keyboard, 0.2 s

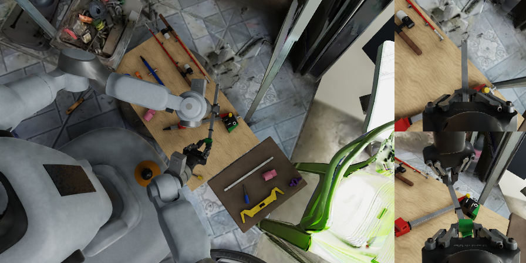R 45 1164 213, 48 62 62, 87 -24 -43, 24. L 68 1174 341, 29 92 25, 95 -26 -15, 12. Camera 1424, 0 98 21, 100 0 0

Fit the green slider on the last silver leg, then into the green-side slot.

R> d1 w8 x24 L> x12
